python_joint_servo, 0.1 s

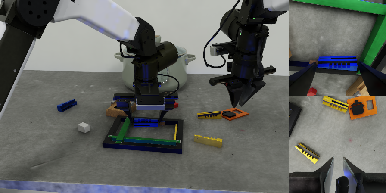R joints 20 89 69 -54 5 -4, 317 -207 99, 24 1 -97, 38 -92 9, 16. L joints -42 123 92 -48 -13 133, 362 22 24, 27 3 -96, -10 99 0, 73. Camera -338 -46 368, 93 9 -37, 10 -99 0
right.servo_j([0.351, 1.555, 1.201, -0.950, 0.095, -0.072])
right.gripper.move(0.016)
left.servo_j([-0.739, 2.141, 1.611, -0.835, -0.228, 2.330])
left.gripper.move(0.073)

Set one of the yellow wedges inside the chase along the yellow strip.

right.servo_j([0.363, 1.566, 1.201, -0.954, 0.087, -0.111])
left.servo_j([-0.740, 2.140, 1.610, -0.835, -0.230, 2.330])
